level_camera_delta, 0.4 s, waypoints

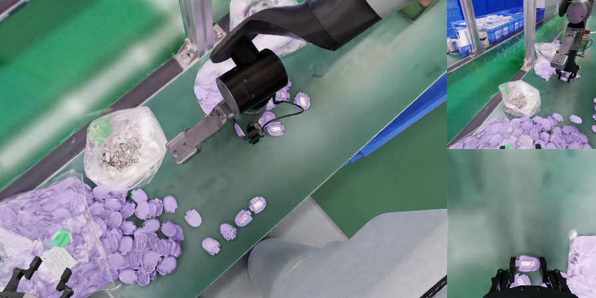R 45 746 186, 0 100 0, -54 0 84, 33. L -261 621 -75, 30 42 85, 94 0 -33, 44. Camera 760, 1 98 19, 100 -1 0

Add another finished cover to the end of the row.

R530480440499500500490 L500500500499500501501
